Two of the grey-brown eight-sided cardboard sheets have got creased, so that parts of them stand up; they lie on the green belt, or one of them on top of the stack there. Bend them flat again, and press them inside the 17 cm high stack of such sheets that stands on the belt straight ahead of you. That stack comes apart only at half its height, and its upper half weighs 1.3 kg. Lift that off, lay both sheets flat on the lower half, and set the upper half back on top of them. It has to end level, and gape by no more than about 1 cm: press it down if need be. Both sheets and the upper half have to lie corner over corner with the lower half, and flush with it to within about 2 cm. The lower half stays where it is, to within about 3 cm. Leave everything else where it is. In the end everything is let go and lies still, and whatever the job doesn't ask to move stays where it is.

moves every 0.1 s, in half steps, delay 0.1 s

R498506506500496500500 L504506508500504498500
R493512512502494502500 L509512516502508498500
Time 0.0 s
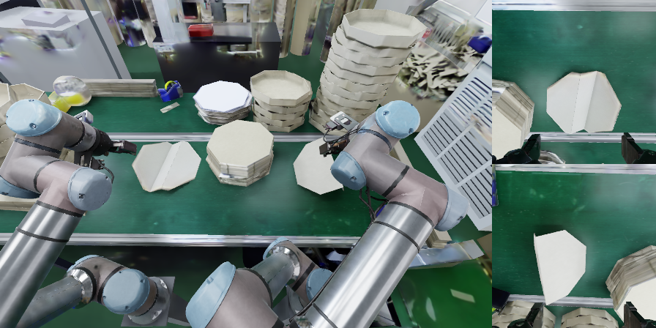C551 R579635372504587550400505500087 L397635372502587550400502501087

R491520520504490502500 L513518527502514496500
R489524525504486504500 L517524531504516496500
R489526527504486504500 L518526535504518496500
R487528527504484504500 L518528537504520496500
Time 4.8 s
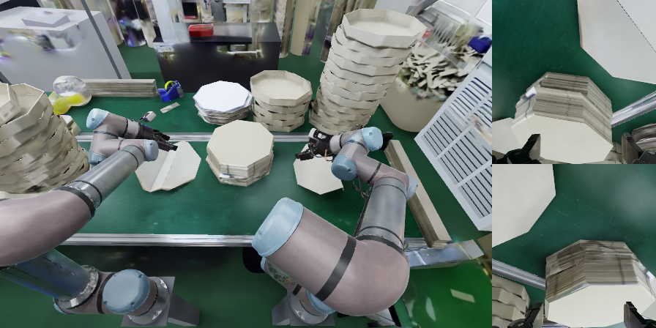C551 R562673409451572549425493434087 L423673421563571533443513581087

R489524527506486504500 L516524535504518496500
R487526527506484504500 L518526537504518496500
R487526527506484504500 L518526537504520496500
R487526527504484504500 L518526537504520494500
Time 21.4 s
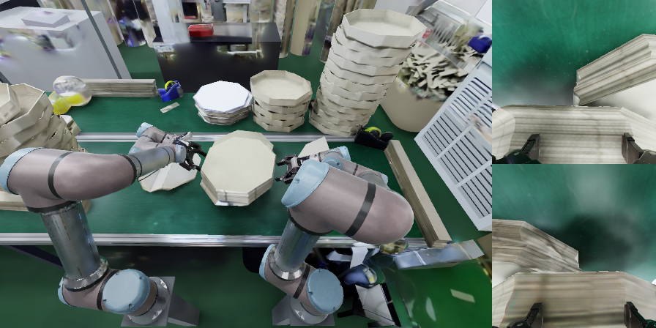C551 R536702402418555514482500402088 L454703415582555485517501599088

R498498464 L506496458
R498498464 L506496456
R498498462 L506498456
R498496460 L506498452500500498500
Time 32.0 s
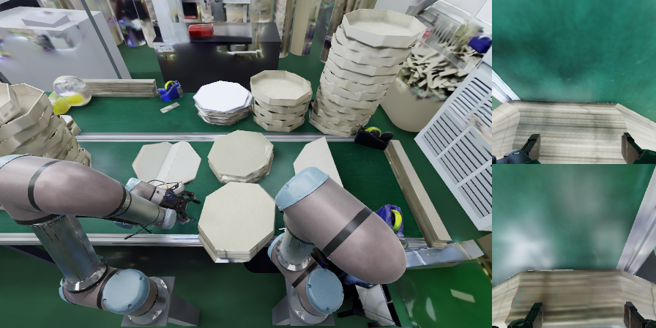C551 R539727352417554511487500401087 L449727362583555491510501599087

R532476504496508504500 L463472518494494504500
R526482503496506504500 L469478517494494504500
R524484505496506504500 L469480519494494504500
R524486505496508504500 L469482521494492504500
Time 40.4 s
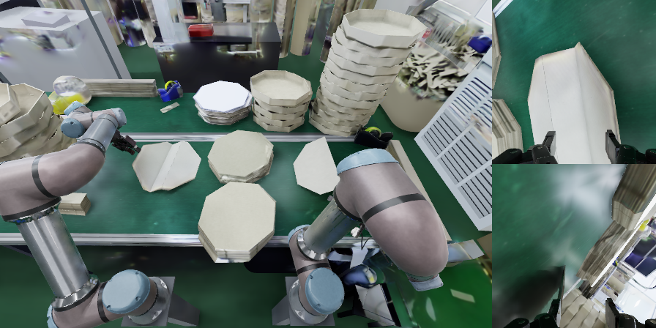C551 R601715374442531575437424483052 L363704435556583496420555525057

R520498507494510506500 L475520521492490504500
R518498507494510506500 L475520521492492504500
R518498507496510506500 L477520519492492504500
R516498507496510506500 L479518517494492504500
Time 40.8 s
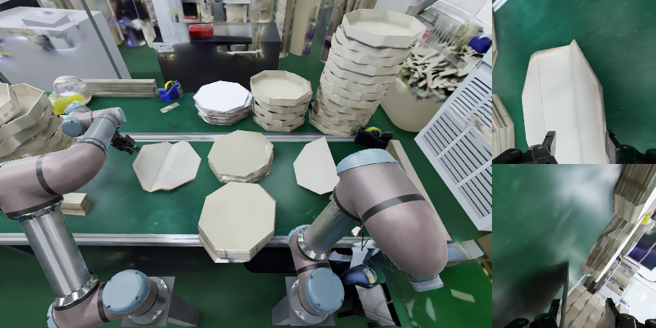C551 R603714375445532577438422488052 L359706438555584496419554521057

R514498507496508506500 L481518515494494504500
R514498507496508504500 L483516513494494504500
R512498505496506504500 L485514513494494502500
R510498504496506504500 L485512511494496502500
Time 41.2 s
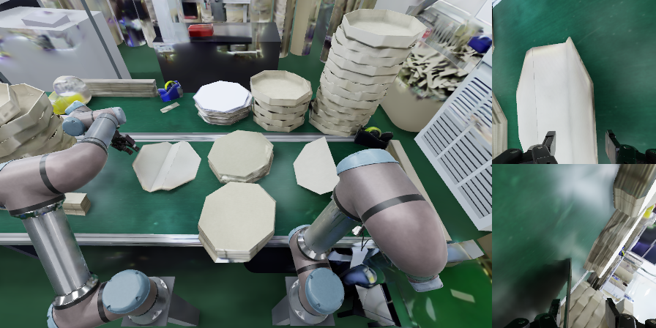C551 R605714376447532578439421491052 L357708440554584495417554517057

R510498504498506504500 L488512509496496502500
R508498502 L490508507
R506498502 L492508506498496502495
R506498502498504502500 L492508506498496502495
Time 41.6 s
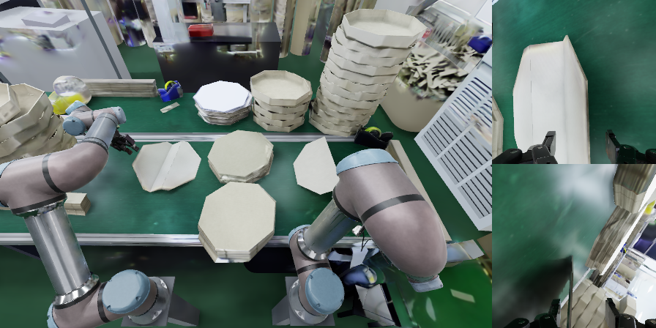C551 R606714376448533579440420494052 L356709441553584494417554515057

R506498502 L492508506498496502495
R506498502 L492506506
R506498502498504502500 L494506506
R504498502 L494506506498498500500
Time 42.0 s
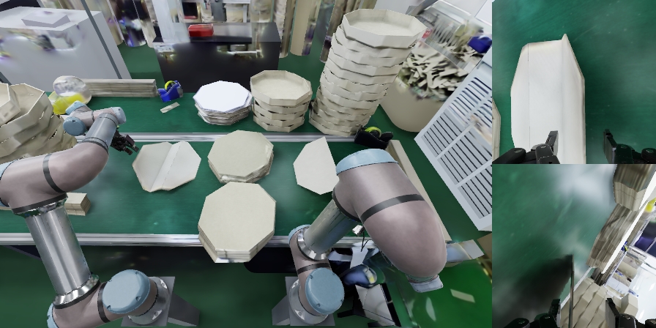C551 R607714376449533580441420495052 L355710442553585495416553513052

R504498502 L494506506
R504500502 L494506506496498500500
R504500502500502502500 L494506504
R504500502 L494506504
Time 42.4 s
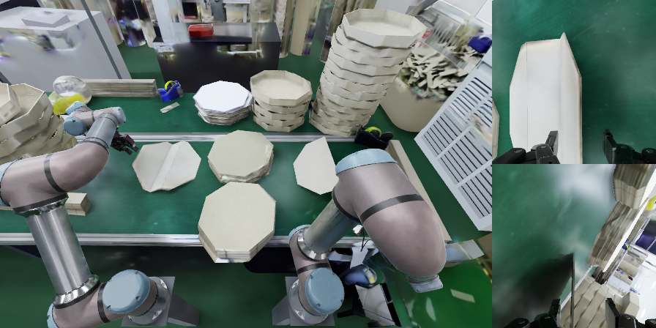C551 R607714377450533580441419496052 L354711443553585494416553512052

R504500502498502502500 L494506504
R504500502 L496506504498498502500
R504500502 L496504504
R504498502498502502500 L496504504
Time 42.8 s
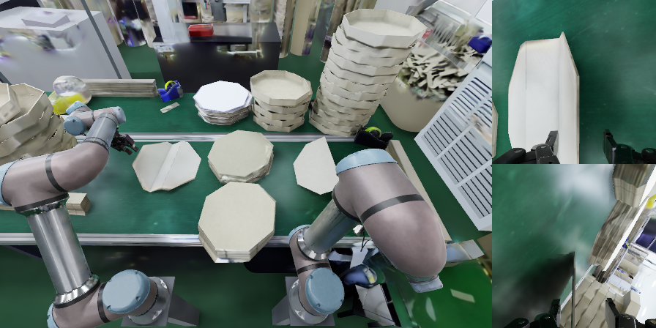C551 R608714377450533580442419497052 L353712443553585494416553511052

R504498502 L496504504
L496504504
L496504502
L498502502
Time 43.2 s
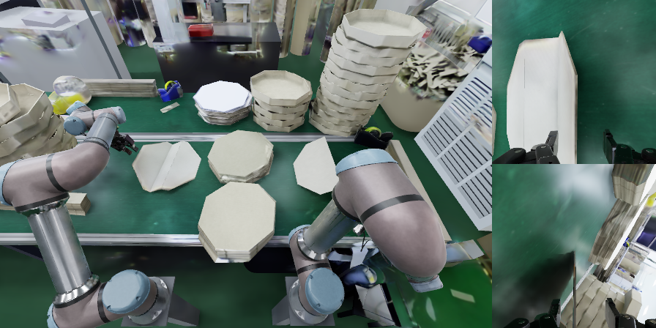C551 R609714377451533580442418498052 L353712444553585494416553511052

hold
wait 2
R496506510500502500493
R493510522500502500493
R490516532500502500493
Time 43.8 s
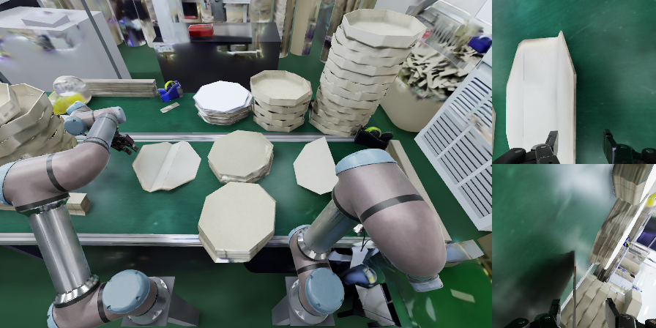C551 R609714378451533580442418498052 L353712444552585494416553510052

R486520537
R486520539
R484522541
R484520541500500500485
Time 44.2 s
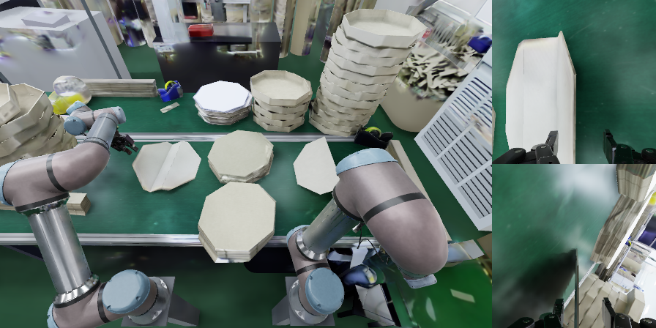C551 R607716382451533581442419499045 L353712444552585494416553510052

R482518543500500500485
R482516543500500500485
R482514543
R482514543
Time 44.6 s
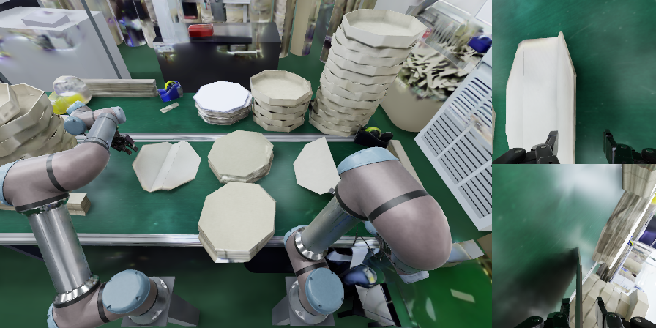C551 R606718387452534581442419499030 L353712444552585494416553510052

R484512535
R487510529
R489508525
R491506518500500502470
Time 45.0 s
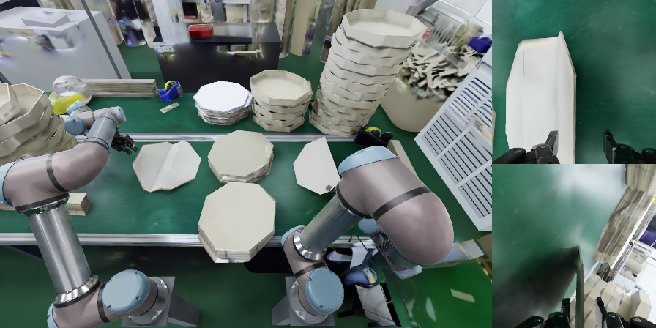C551 R604719391452534581442419499030 L353712444552585494416553510052

R493506512500500502470
R496504506500500502470
R498504502
R498502500500500500486
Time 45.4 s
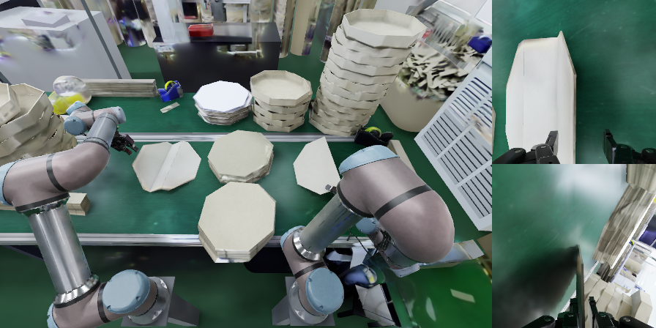C551 R603719393451533581442419499008 L353712444552585494416553510052

hold
hold
hold
hold
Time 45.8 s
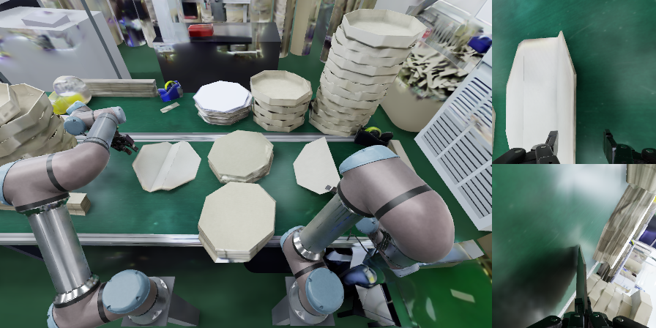C551 R603720393451533581442419499003 L353712444552585494416553510052

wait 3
R500488500
R500476500
R500444500
R502414500
R502388500
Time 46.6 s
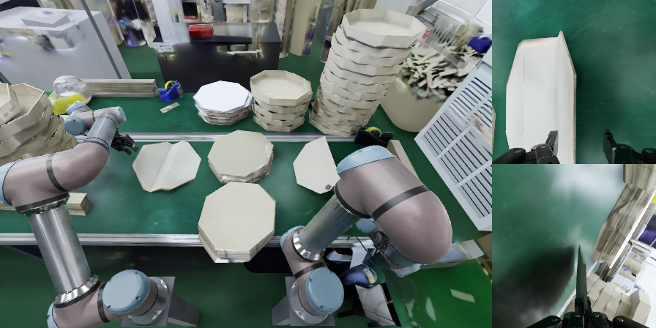C551 R603717393451533581442418499003 L353712444552585494416553510052

R500370500
R500368500
R500372500
R500398500
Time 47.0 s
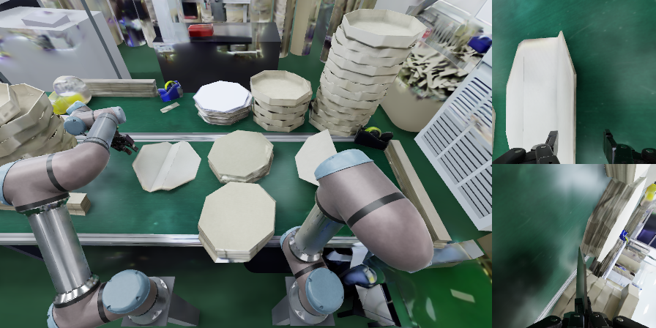C551 R603703393451533581442418499003 L353712444552585494416553510052

R500424500
R500452500
R500472500
R500484500
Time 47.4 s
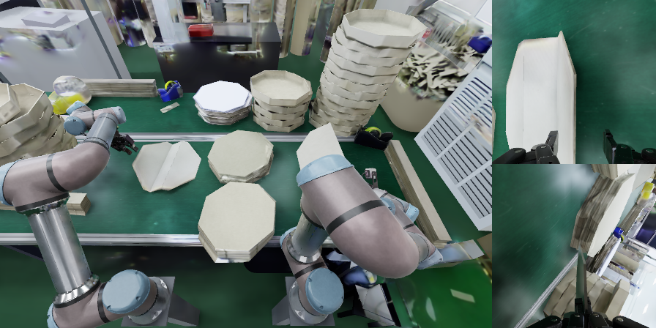C551 R603693393451533581442418499003 L353712444552585494416553510052

R500492502
R500496502
R502498502
hold
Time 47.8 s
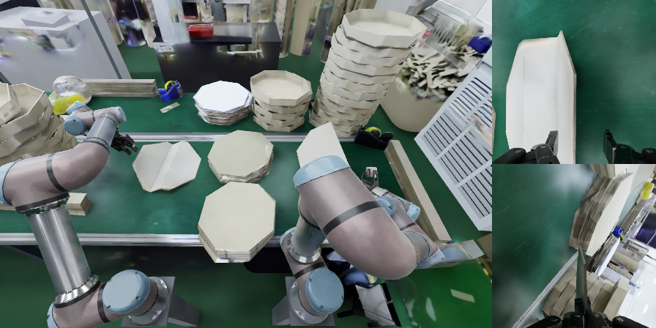C551 R603691393451533581442419499003 L353712444552585494416553510052

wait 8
R488500503500498500497
R476500509500496500497
R465502512500494500497
R465500512500494500497
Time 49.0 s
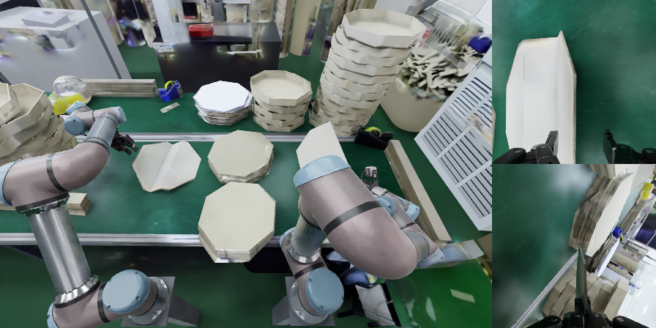C551 R602692394451533581442419498003 L353712444552585494416553510052

R463500514500492500497
R461500516500492500497
R459500518500492500497
R455502520500490500497
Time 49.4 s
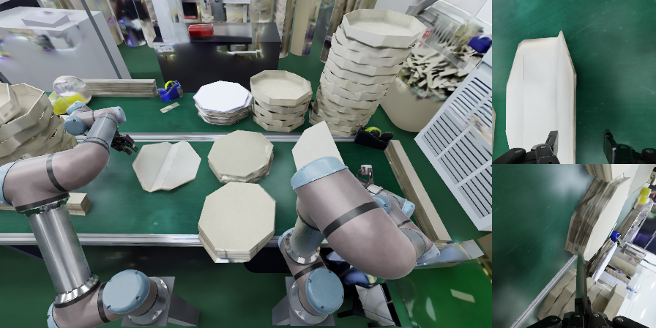C551 R597692395448533579442419497003 L353712444552585494416553510052

R455502520500490500497
R453502520500490500497
R453502520500490500497
R455502520500492500497
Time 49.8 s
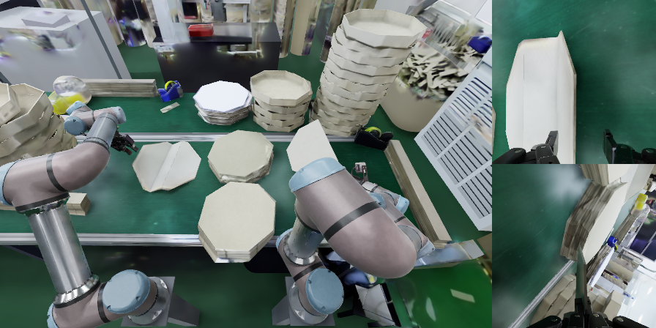C551 R592692398445533577442419494003 L353712444552585494416553510052

R455500520500492500497
R455500520500492500497
R453500520500490500497
R453502520500490500497
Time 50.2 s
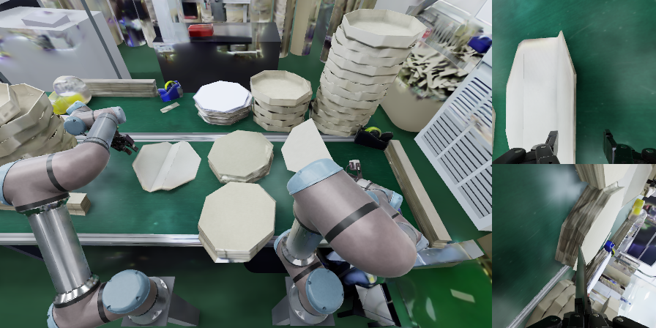C551 R587692400443533575442419492003 L353712444552585494416553510052

R453502520500490500497
R453502520500490500497
R453502520500490500497
R453502520500490500497
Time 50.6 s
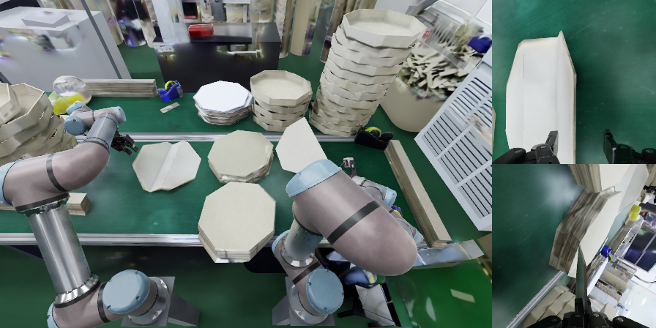C551 R581692403440533572443419490003 L353712444552585494416553510052

R463500516500492500497
R463500516500492500497
R463500516500492500497
R459500518500492500497
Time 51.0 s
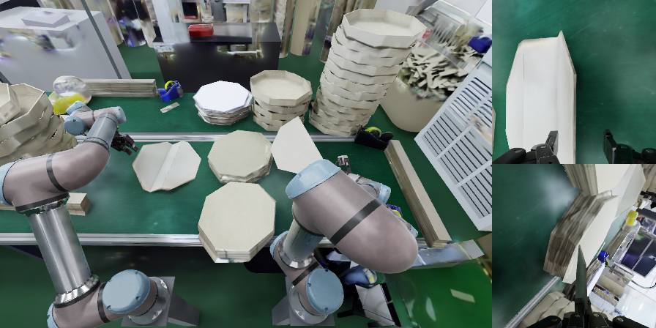C551 R576693405437533570443419488003 L353712444552585494416553510052

R457500518500492500497
R455500520500492500497
R455500520500492500497
R455500520500490500497
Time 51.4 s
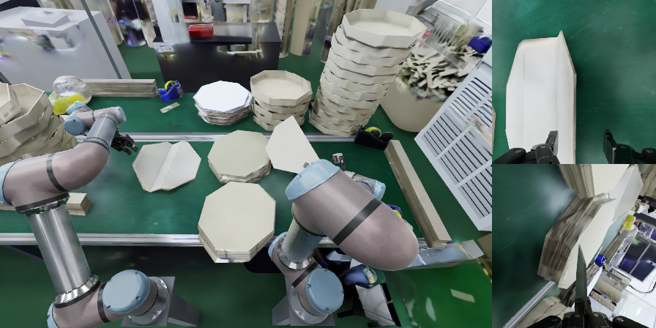C551 R571693407435533568444419486003 L353712444552585494416553510052

R455500520500490500497
R463500516500492500497
R463500516500492500497
R463500516500492500497
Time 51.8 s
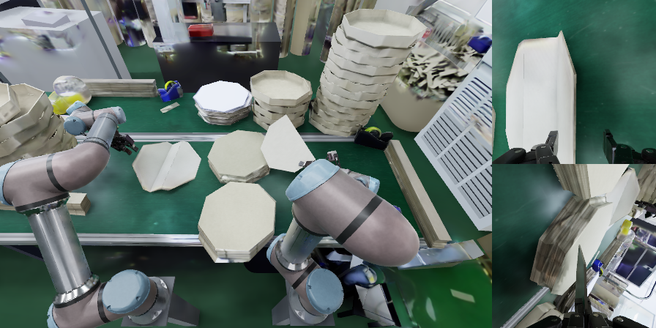C551 R566693409432533565444418484003 L353712444552585494416553510052

R459500518500492500497
R457500520500492500497
R455500520500490500497
R455500520500490500497
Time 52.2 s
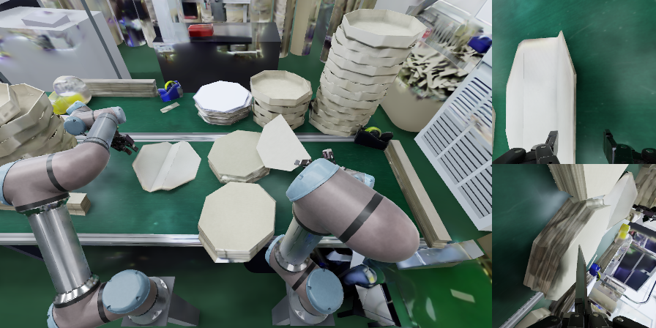C551 R561693411430533563445418482003 L353712444552585494416553510052

R455500520500490500497
R455500520500490500497
R463500516500492500497
R463500518500492500497
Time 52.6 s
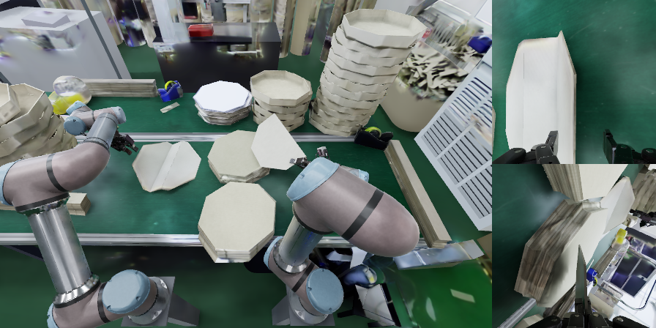C551 R555693413427533560446418480003 L353712444552585494416553510052

R463500518500492500497
R459500518500492500497
R457500520500492500497
R455500520500492500497
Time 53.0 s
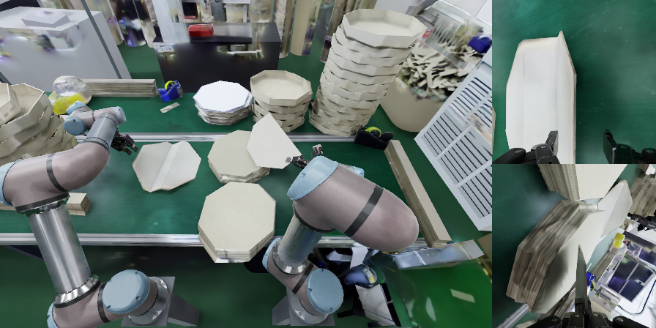C551 R551693415425533557447418478003 L353712444552585494416553510052

R455502520500492500497
R455502520500490500497
R455502520500490500497
R463500516500492500497
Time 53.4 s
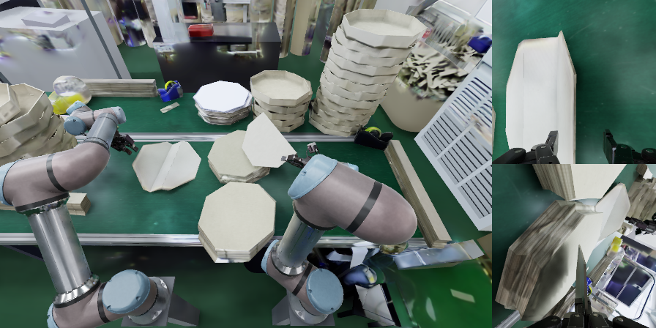C551 R545694418423533555448418476003 L353712444552585494416553510052

R463500516500492500497
R463500518500492500497
R459500518500492500497
R457502520500492500497
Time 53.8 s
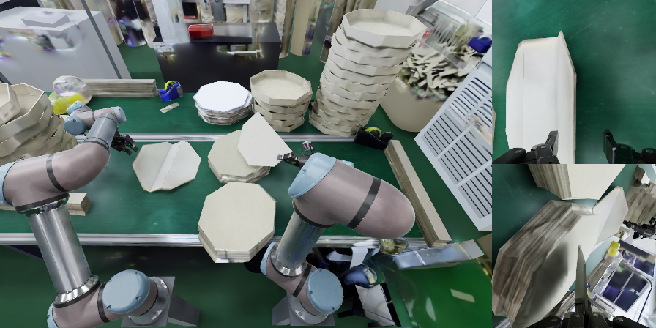C551 R541694420421533552449418474003 L353712444552585494416553510052

R455502520500490500497
R455502520500490500497
R457502520500492500497
R461500518500492500497
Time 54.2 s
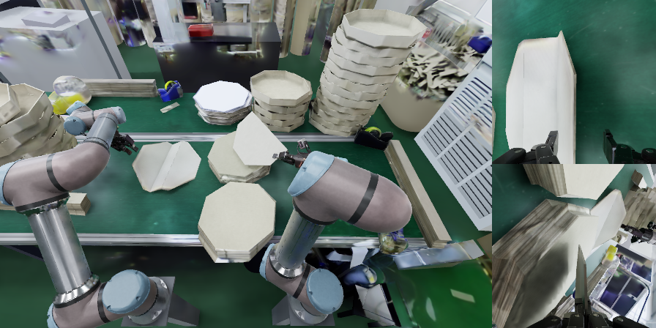C551 R535694422419533549450418473003 L353712444552585494416553510052

R465500516500492500497
R473500513
R477502511
R480506509
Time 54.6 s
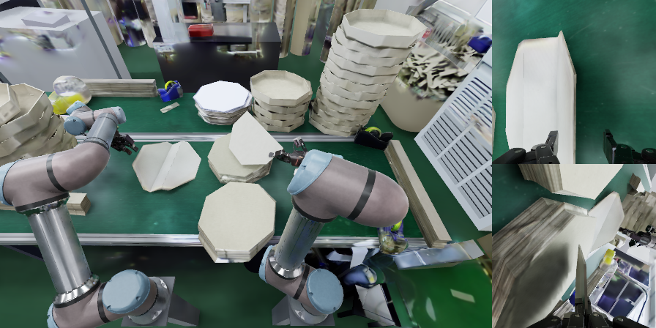C551 R531694424418533546450418471003 L353712444552585494416553510052

R480506509500496500497
R480508509
R482508509
R484506509502496500497
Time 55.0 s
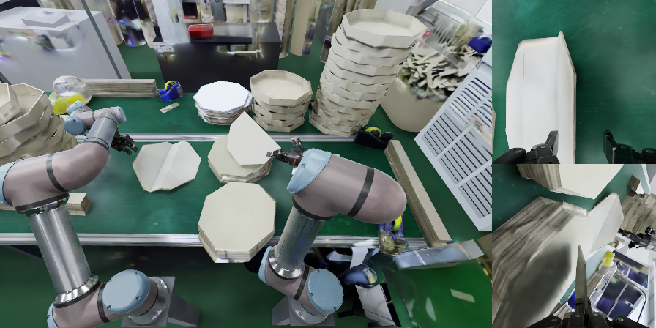C551 R529695425417533545451418470003 L353712444552585494416553510052

R484506507
R486506507
R488504507500496500497
R488504505
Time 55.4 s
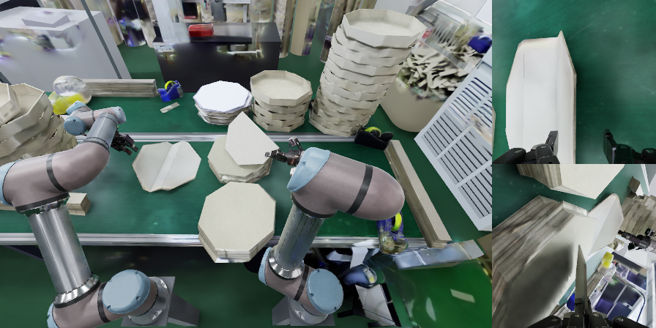C551 R527696426416533544451418469003 L353712444552585494416553510052

R490504506
R492504504
R494506504
R496506504
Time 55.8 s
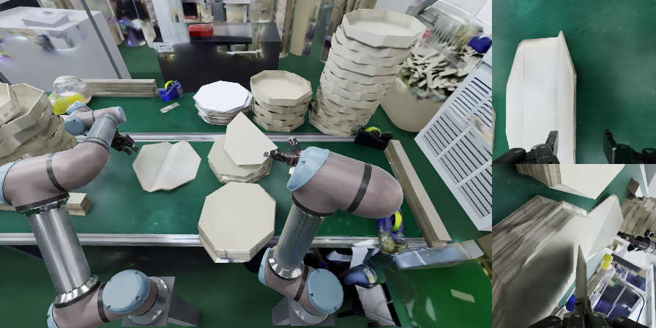C551 R525697426416533543452418469003 L353712444552585494416553510052

R498506502
R498508502
R500508502
R500508500
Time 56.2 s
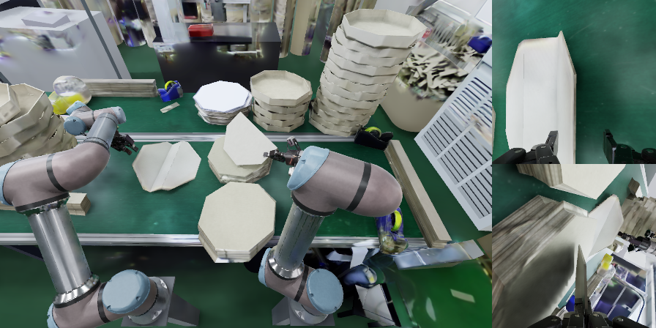C551 R525697426416533543452418469003 L353712444552585494416553510052

R500508500
R500508500
R500510500
R500508500
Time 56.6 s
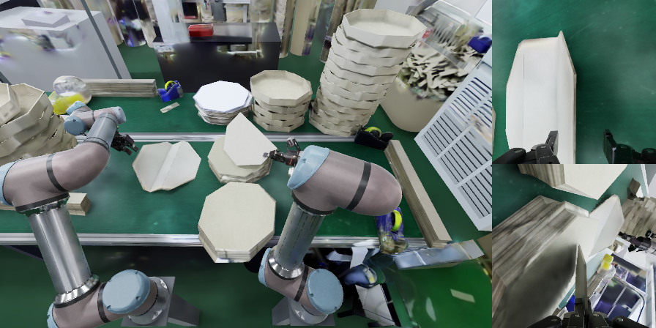C551 R525698427416533543452418469003 L353712444552585494416553510052

R500508500
R500506500
R500504500
hold
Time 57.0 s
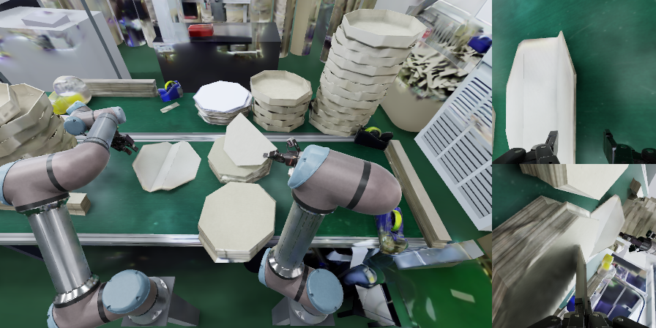C551 R525699427416533543452418469003 L353712444552585494416553510052

hold
hold
R500502500500500498514
R500502500500500498507
R500502500500500500507
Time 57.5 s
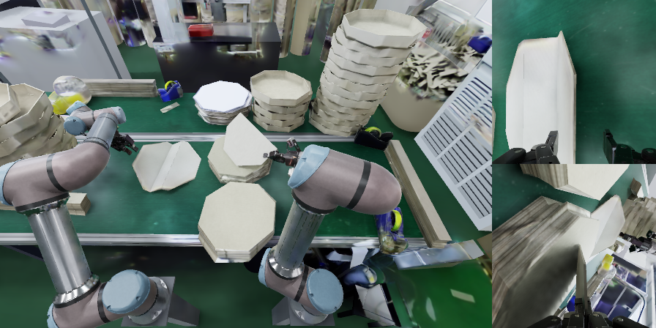C551 R525699427416533543452418469003 L353712444552585494416553510052

R500500500500500500507
R500500500500500500495
hold
hold
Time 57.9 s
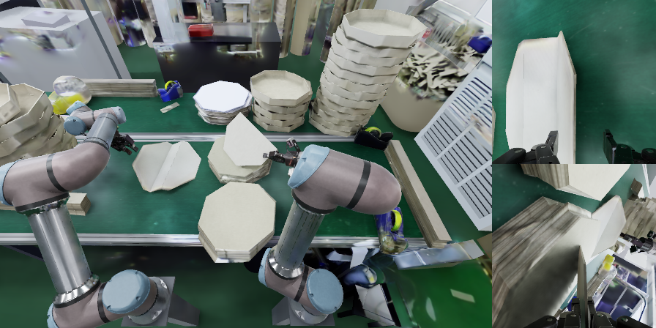C551 R525699427416534543451418469010 L353712444552585494416553510052

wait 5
R502498496500500500520
R506496494500500500520
R517494487500500500523
R525492481500500500522
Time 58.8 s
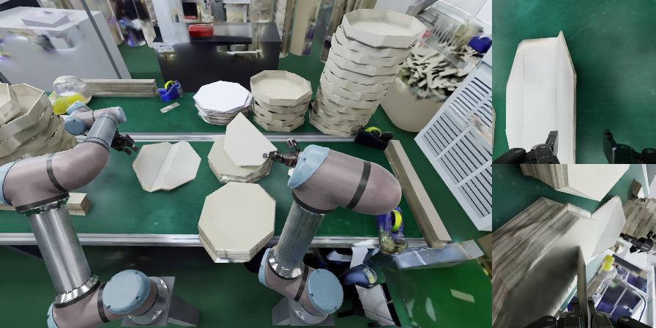C551 R525699426416534543451418469018 L353712444552585494416553510052

R533490476500500500507
R537490472
R538490470
R531492476
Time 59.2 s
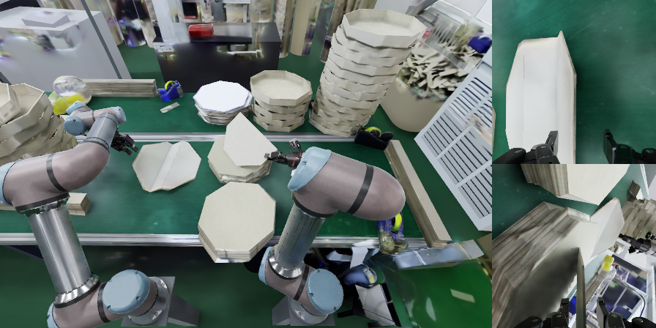C551 R528698424416534542452418469033 L353712444552585494416553510052

R539480472498496494500
R550468466497492488500
R549446476493486474500
R545428484490478463500
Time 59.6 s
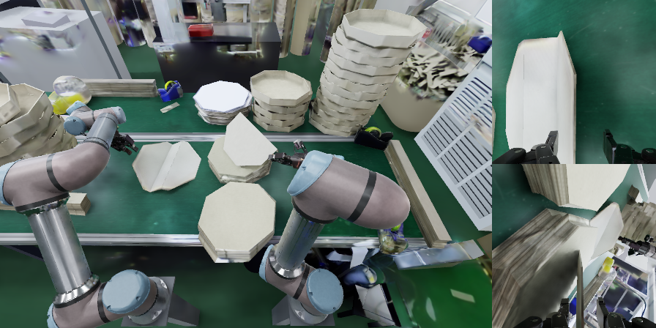C551 R533696420416536541450419469033 L353712444552585494416553510052

R534420498486474453500
R528414507483470447500
R513430519484472451500
R503448528486476457500
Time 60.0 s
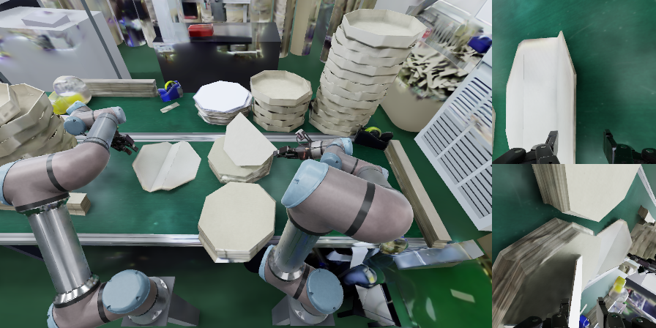C551 R538688420420552530440427468033 L353712444552585494416553510052

R496464536488480463500
R490478540490482467500
R490488534491486476500
R488492533493488478495
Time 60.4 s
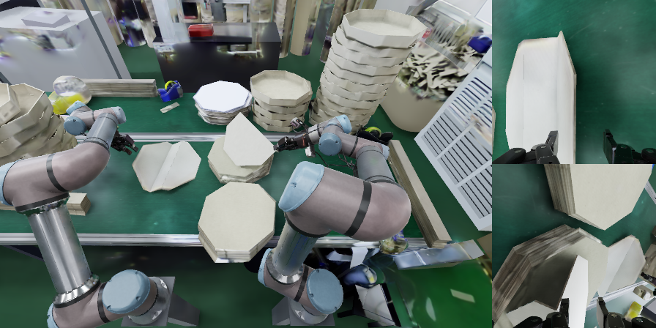C551 R538683423428566520432436465033 L353712444552585494416553510052

R488494535493488478495
R486496539493488478495
R486496541491486476490
R486496539493488478500
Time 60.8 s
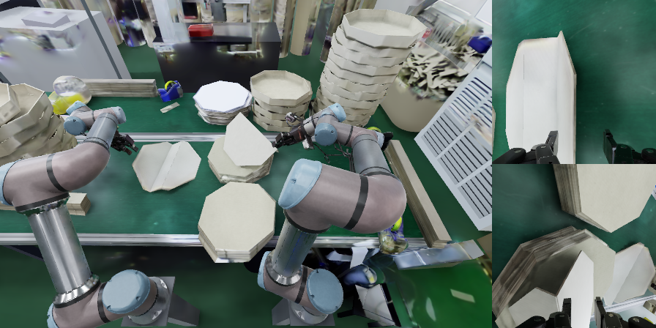C551 R536682428433573514428441463028 L353712444552585494416553510052

R486498539493486478500
R486498541493488478500
R484498541493486478500
R484498543491486478500
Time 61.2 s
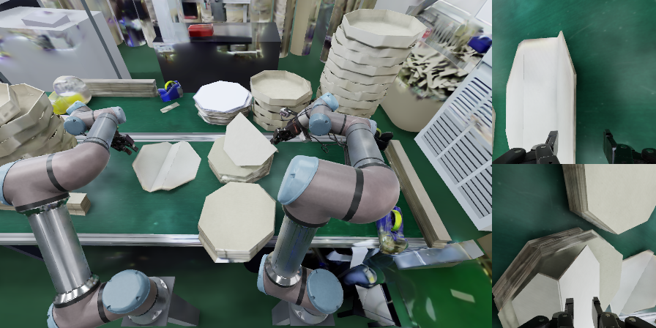C551 R534681432440580509424447461023 L353712444552585494416553510052

R484498541491488478500
R482500541493488480500
R482504541493490482500
R480506543495490482500
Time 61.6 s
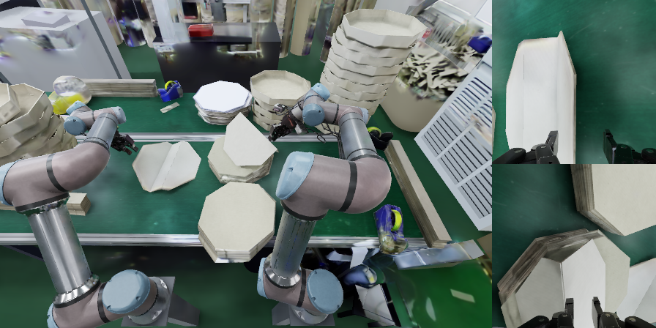C551 R532681437447585503422453459023 L353712444552585494416553510052

R480508543495490484500
R478508543495492484500
R478508543495492484500
R478510543495492484500
